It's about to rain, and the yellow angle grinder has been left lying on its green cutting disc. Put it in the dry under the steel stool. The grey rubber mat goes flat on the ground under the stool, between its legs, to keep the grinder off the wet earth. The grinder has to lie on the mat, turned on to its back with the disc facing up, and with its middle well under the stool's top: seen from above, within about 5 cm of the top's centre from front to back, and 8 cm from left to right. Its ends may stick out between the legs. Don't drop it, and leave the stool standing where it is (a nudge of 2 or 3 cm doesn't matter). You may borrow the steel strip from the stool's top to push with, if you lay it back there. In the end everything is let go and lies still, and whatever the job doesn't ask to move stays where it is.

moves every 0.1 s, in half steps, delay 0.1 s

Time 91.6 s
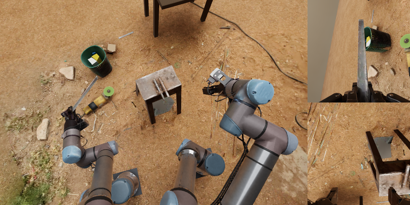C571 R568687335489588546404503473087 L376724318465542583532589468020

hold
hold
hold
hold
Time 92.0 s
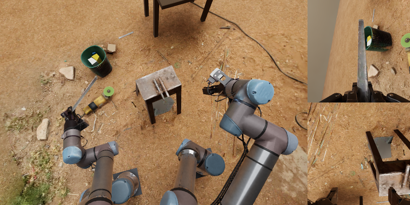C571 R568687335489588546404503473087 L376724317464542583532589469020

hold
L505500506501500498490
L520502517500502492490
L540502533501504484490
L570504553502506473490
L599502572503508463490
L632502587501508454490
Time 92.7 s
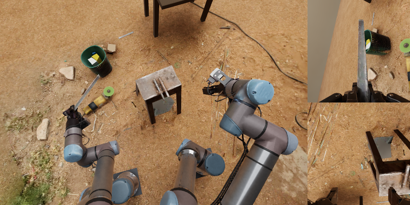C571 R568687335489588546404503473087 L382724322469544584539587469020

L662502598500510446490
L691500601498510439490
L717500598493508433490
L740498591489508428490
